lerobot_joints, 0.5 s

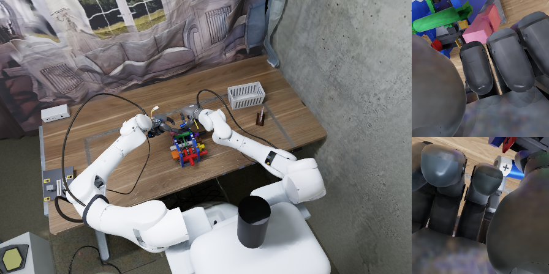R joints -28 -23 -45 -105 -61 -37 52, 601 -8 129, 3 18 -98, -98 20 0, 13, tips -45 -154 229, -44 -176 229, -8 -128 156, 13 -124 144, 20 -139 139. L joints -5 52 72 -106 -17 38 -28, 562 53 154, -38 -47 -80, 87 10 -48, 92, tips -70 123 226, -70 230 222, -16 144 139, 0 148 130, 17 150 127. Camera -195 170 1238, 52 -19 -83, -34 -94 0
{"right_j1.pos": -28.2, "right_j2.pos": -23.0, "right_j3.pos": -45.0, "right_j4.pos": -104.6, "right_j5.pos": -61.5, "right_j6.pos": -37.0, "right_j7.pos": 52.2, "right_grip.pos": 14, "right_thumb_x.pos": -44.9, "right_thumb_y.pos": -154.1, "right_thumb_z.pos": 228.8, "right_index_x.pos": -43.9, "right_index_y.pos": -176.1, "right_index_z.pos": 228.7, "right_middle_x.pos": -8.1, "right_middle_y.pos": -128.0, "right_middle_z.pos": 156.1, "right_ring_x.pos": 12.7, "right_ring_y.pos": -124.2, "right_ring_z.pos": 144.1, "right_little_x.pos": 20.2, "right_little_y.pos": -139.3, "right_little_z.pos": 139.1, "left_j1.pos": -4.9, "left_j2.pos": 51.7, "left_j3.pos": 72.4, "left_j4.pos": -105.9, "left_j5.pos": -17.1, "left_j6.pos": 38.2, "left_j7.pos": -27.7, "left_grip.pos": 97, "left_thumb_x.pos": -69.9, "left_thumb_y.pos": 122.8, "left_thumb_z.pos": 226.0, "left_index_x.pos": -69.6, "left_index_y.pos": 229.9, "left_index_z.pos": 222.1, "left_middle_x.pos": -16.4, "left_middle_y.pos": 143.7, "left_middle_z.pos": 138.7, "left_ring_x.pos": 0.4, "left_ring_y.pos": 147.9, "left_ring_z.pos": 129.7, "left_little_x.pos": 17.3, "left_little_y.pos": 150.3, "left_little_z.pos": 126.5}

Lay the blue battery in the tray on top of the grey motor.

{"right_j1.pos": -28.2, "right_j2.pos": -22.2, "right_j3.pos": -45.8, "right_j4.pos": -104.1, "right_j5.pos": -61.9, "right_j6.pos": -37.4, "right_j7.pos": 51.8, "right_grip.pos": 0, "right_thumb_x.pos": -45.0, "right_thumb_y.pos": -153.9, "right_thumb_z.pos": 228.9, "right_index_x.pos": -43.9, "right_index_y.pos": -176.1, "right_index_z.pos": 228.7, "right_middle_x.pos": -8.1, "right_middle_y.pos": -128.0, "right_middle_z.pos": 155.9, "right_ring_x.pos": 12.7, "right_ring_y.pos": -124.2, "right_ring_z.pos": 144.1, "right_little_x.pos": 20.2, "right_little_y.pos": -139.3, "right_little_z.pos": 139.1, "left_j1.pos": -12.2, "left_j2.pos": 40.1, "left_j3.pos": 73.6, "left_j4.pos": -89.4, "left_j5.pos": -21.7, "left_j6.pos": 49.5, "left_j7.pos": -38.8, "left_grip.pos": 100, "left_thumb_x.pos": -69.8, "left_thumb_y.pos": 123.0, "left_thumb_z.pos": 226.0, "left_index_x.pos": -69.5, "left_index_y.pos": 229.7, "left_index_z.pos": 222.2, "left_middle_x.pos": -16.4, "left_middle_y.pos": 143.7, "left_middle_z.pos": 138.7, "left_ring_x.pos": 0.4, "left_ring_y.pos": 147.9, "left_ring_z.pos": 129.8, "left_little_x.pos": 17.3, "left_little_y.pos": 150.3, "left_little_z.pos": 126.6}
